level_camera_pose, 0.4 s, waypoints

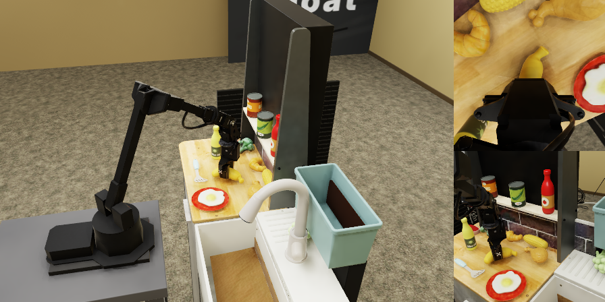R -5 643 927, -1 100 0, -36 0 -93, 31. Camera 661, 0 53 85, 100 1 0
R499661482499600500464500407031

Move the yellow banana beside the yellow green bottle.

R498651482499600501465501406014
